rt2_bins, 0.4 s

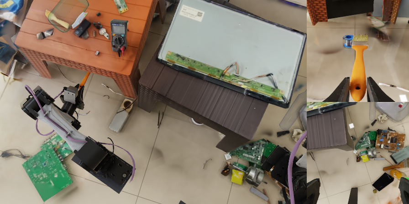R 271 -244 276, 45 0 -89, -1 -100 -1, 90. L 193 527 -230, 95 24 -20, 25 -97 1, 19. Camera 53 29 1021, 21 14 -97, 56 -83 0

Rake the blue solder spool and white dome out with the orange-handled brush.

0 128 128 128 128 128 128 0 156 139 120 123 143 145 240
